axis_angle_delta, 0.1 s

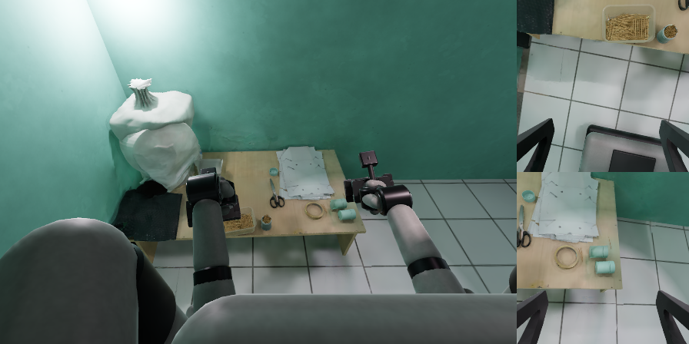R 594 -270 418, 75 -12 -66, 2 -98 20, 89. L 479 184 421, 38 8 -92, 20 -98 0, 89. Base. Camera 64 62 1030, 69 0 -72, 0 -100 0

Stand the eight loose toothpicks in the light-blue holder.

left position: 0.0 0.0 0.0; rotation: 0.69 -0.71 -0.14 0.1
base: 0.9 -0.4 0.0
